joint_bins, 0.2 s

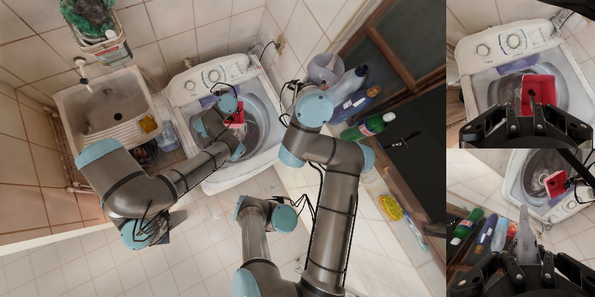R joints 71 -118 109 -124 -102 13, 440 -369 373, 56 -41 -72, 59 80 0, 62. L joints 36 -67 100 -136 -77 -230, 543 -104 8, 31 -3 -95, -3 -100 3, 39. Camera 102 -8 993, 24 -7 -97, -10 -99 5

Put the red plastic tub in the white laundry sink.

135 132 115 155 101 169 64 128 128 128 128 128 128 114
